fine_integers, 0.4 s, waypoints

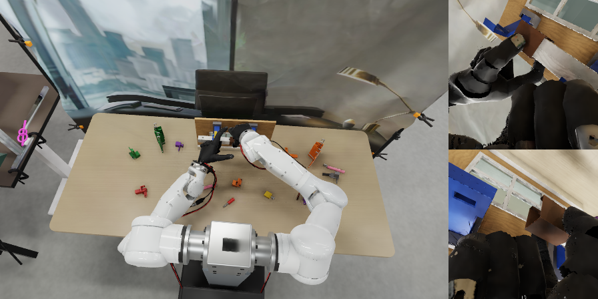R 526 -6 217, -2 28 -96, -100 -2 2, 34, tips -27 -129 205, -20 -168 199, -21 -125 110, -6 -125 109, 8 -117 98. L 478 22 256, 28 -96 -4, 92 26 31, 92, tips -69 79 201, -51 214 202, -19 123 108, -9 124 93, 8 116 92. Camera -135 20 1262, 50 2 -86, 7 -100 2
52572,-622,21702,-20982,20539,3210,3378,-2663,-12930,20513,-2036,-16835,19921,-2088,-12478,11036,-579,-12503,10932,815,-11734,9822,47791,2209,25580,11929,11596,-7445,9244,-6873,7934,20100,-5059,21412,20184,-1926,12306,10806,-906,12403,9349,754,11564,9238

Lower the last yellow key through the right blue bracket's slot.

52692,-1414,24030,-20971,20523,3189,3692,-2635,-12954,20505,-2015,-16805,19908,-2089,-12479,11035,-581,-12504,10929,810,-11736,9814,45221,2615,24060,13174,11858,-7921,9270,-6840,7950,20114,-5028,21388,20196,-1926,12306,10805,-906,12404,9349,752,11566,9235
